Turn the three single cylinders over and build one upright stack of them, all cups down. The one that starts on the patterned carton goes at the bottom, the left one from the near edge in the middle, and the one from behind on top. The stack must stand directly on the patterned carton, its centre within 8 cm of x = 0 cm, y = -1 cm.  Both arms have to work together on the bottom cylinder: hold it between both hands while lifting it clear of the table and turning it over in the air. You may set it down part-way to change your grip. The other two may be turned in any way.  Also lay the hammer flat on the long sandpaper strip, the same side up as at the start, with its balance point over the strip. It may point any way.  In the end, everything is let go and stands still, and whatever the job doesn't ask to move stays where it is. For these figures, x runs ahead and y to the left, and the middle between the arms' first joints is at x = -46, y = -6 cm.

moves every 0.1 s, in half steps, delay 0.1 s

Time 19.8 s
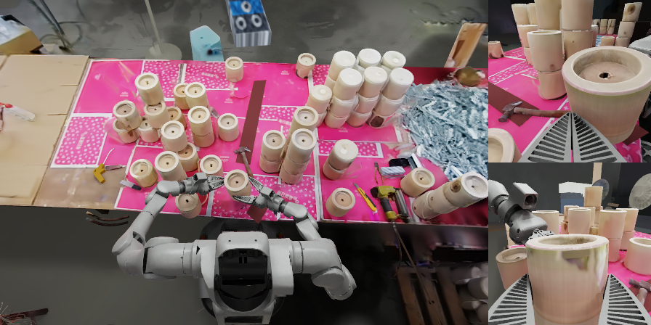C562 R493833397420529553554498584117e574778273 L478840407584541537539502408000e389756309

R498476501e492502496 L522490486501500492500
R492484503 L516494488
R494486502 L516492488
R494486502 L515492486
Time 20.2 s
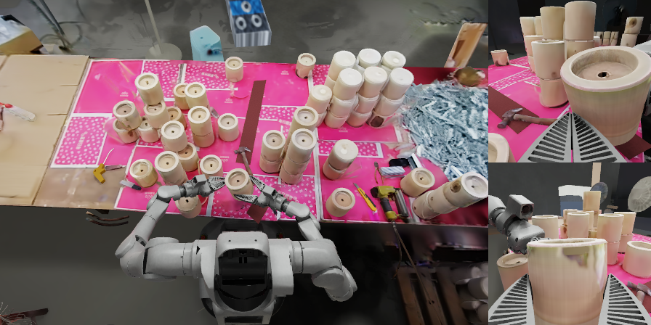C562 R494831397420528553555499584117e574778272 L480839407585536540542501409000e391759307

R494486502 L515492486499504496500
R494486502 L516492488499504496500
R494486502 L516492488
R495486504 L516490488
R495486504 L516490488
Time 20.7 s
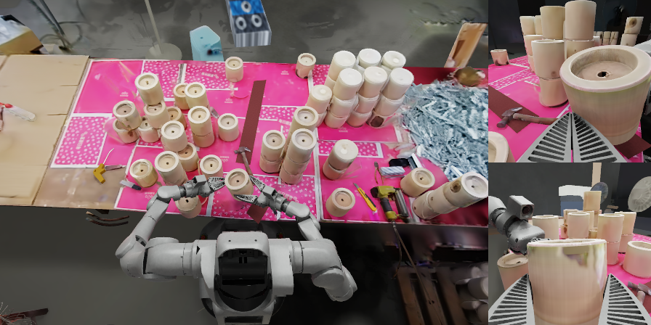C562 R494831397420528553555499584117e574778272 L480840406585536539542500409000e391759307

R495486504518494491500 L517490490
R495486504536488481500 L517490490
R495486504558482467500 L514490489
R495486504575476457500 L516488491
R495484504580474453500 L517488490
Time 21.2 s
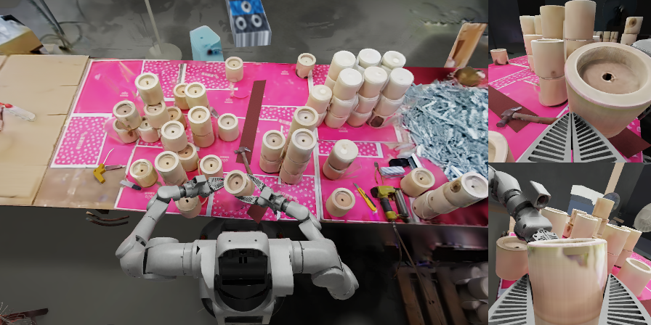C562 R494831397420528553542464583117e577778274 L480840406585536539542500409000e391759307

R494484502580472453500 L516488491
R493484500580472453500 L516488491
R492484499578472454500 L516488491
R490484497577472453500 L517488492
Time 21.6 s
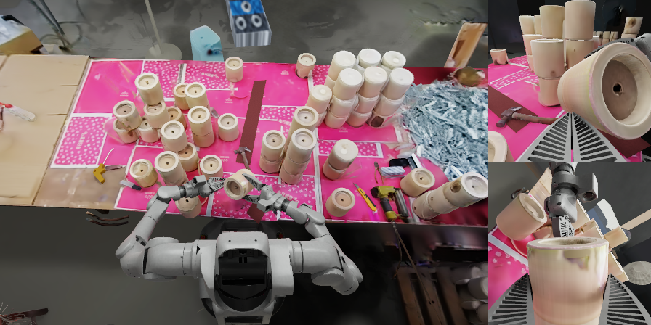C562 R495832397420528554504414551116e581777278 L480840406585536539542500409000e391759307

R492480499578472454505 L521484492502504496500
R492478503579474456500 L518484491
R491482502578474454500 L516486491
R491480502578474454500 L517486490
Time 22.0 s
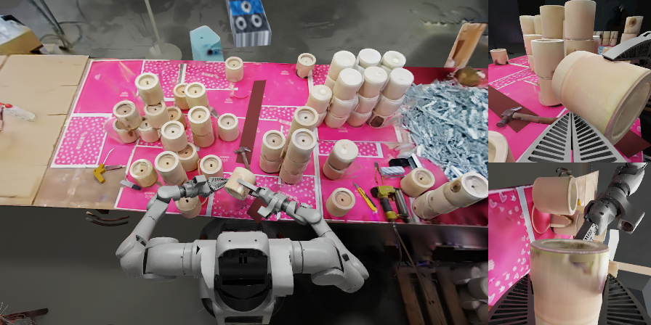C562 R495832398420528553464407496114e586774279 L480840406585536539542500409000e391759307

R493480500580472453500 L517486490
R491480502580472453500 L517488490
R491478502580472453500 L516488491
R490478500578472454500 L516488491
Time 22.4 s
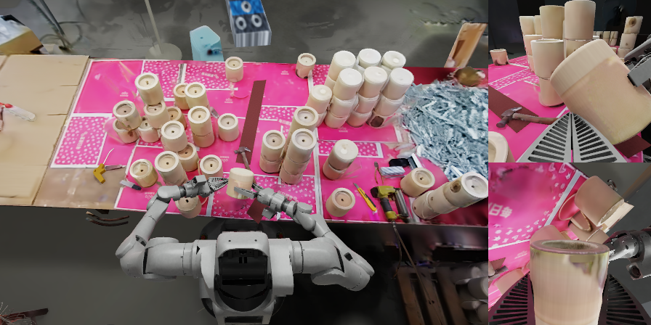C562 R496832398420528553441444442114e591772279 L480840406585536539542500409000e391759307

R490478500578472454500 L516488491
R490480500559480469500 L516488491
R490482500540486480500 L516488491
R490484500521492492500 L516488491
